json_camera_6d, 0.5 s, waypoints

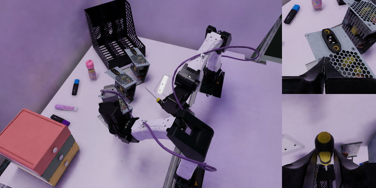R 120 61 1002, -16 55 82, -79 42 -44, 26. L -143 35 944, -29 -63 72, 96 -23 18, 0. Camera 942, 0 -60 -80
{"right": {"position": [0.120, 0.061, 1.002], "rotation": [0.588, 0.722, -0.365, -0.792, 0.422, -0.441], "gripper": 0.026}, "left": {"position": [-0.143, 0.035, 0.944], "rotation": [-0.057, -0.743, -0.667, 0.956, -0.233, 0.178], "gripper": 0.000}}

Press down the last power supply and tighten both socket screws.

{"right": {"position": [0.131, 0.091, 1.055], "rotation": [0.627, 0.705, -0.332, -0.773, 0.507, -0.382], "gripper": 0.000}, "left": {"position": [-0.143, 0.035, 0.944], "rotation": [-0.056, -0.742, -0.668, 0.956, -0.232, 0.178], "gripper": 0.000}}
